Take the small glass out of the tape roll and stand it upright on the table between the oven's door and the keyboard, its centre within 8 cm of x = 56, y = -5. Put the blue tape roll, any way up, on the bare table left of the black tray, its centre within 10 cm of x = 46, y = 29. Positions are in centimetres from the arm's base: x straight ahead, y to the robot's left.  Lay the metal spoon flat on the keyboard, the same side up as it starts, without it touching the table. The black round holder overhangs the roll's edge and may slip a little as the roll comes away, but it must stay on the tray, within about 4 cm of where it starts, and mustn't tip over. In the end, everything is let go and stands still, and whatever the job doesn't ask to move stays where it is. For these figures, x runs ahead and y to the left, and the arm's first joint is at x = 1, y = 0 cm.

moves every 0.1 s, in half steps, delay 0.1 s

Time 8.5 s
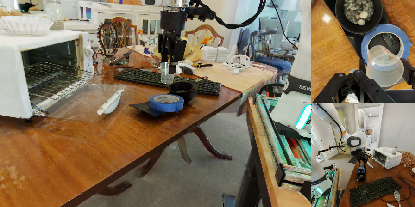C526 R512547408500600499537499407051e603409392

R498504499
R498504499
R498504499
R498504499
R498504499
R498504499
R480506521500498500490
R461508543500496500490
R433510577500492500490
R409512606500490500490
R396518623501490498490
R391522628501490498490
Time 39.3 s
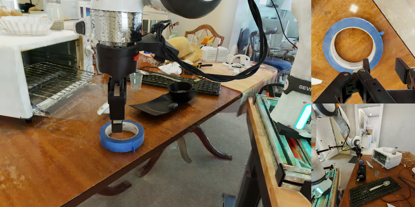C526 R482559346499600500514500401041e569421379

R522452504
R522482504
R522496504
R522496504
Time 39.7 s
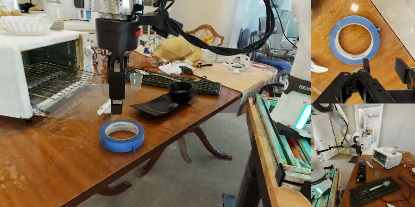C526 R482551346498600500514500401041e574418380

R520494503
R516492502
R512492501
R508492502
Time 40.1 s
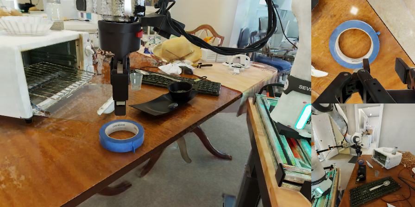C526 R484551346500600500514500401041e575418380

R504494501
R502496501
hold
hold
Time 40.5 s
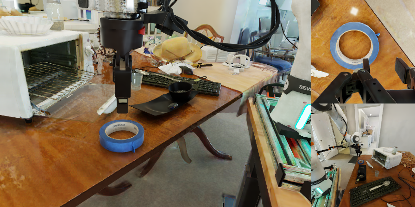C526 R485550346500600500514500401041e576417381

hold
hold
hold
hold
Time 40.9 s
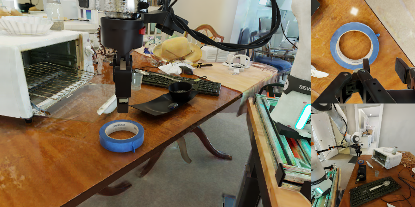C526 R485550346500600500514500401041e576417381

hold
hold
hold
hold
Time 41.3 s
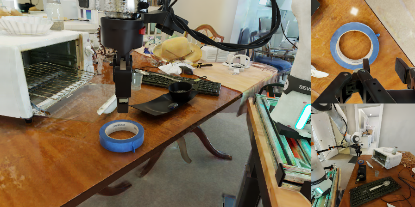C526 R485550346500600500514500401041e576417381

hold
hold
hold
hold
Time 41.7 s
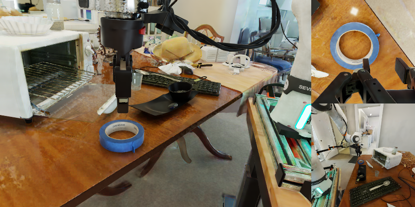C526 R485550346500600500514500401041e576417381

done
